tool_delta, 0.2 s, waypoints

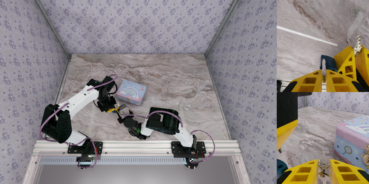R -117 880 395, -50 13 86, 86 -4 51, 13. L -165 846 369, 19 98 -8, 91 -14 39, 4. Camera 945, 0 86 50, 100 0 0

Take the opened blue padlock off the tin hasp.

R502498500503501501487 L498511499495498500496
